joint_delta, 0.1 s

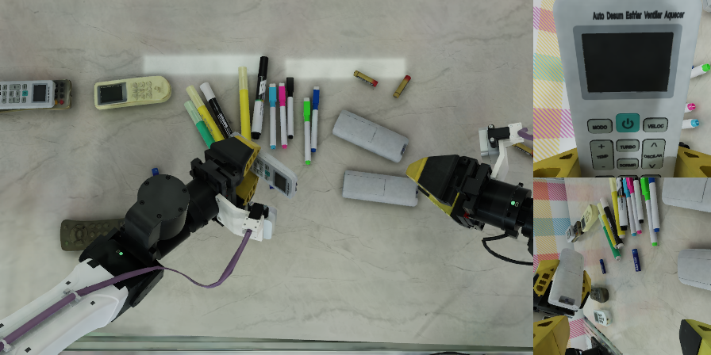R joints -7 73 40 -24 -56 32, 287 -204 146, 41 77 -49, -15 -47 -87, 61. L joints -38 88 32 34 9 74, 319 28 128, 63 -68 -38, -50 3 -87, 44. Camera 151 -1 847, 20 1 -98, 0 -100 -1

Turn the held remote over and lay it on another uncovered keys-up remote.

R445554610295732114501 L546448569211481501489
